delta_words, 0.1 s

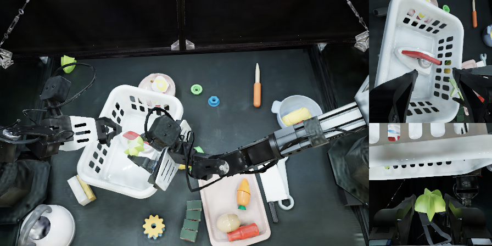R -121 628 249, -87 36 32, -37 -6 -93, 42. L -184 612 284, 50 72 49, 85 -51 -12, 52. Camera 791, -2 90 44, 100 2 0

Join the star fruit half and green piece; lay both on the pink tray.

R right 1 down 2 tipaway 0 close 10 L left 26 down 12 away 28 tipaway 8 tipleft 1 close 1
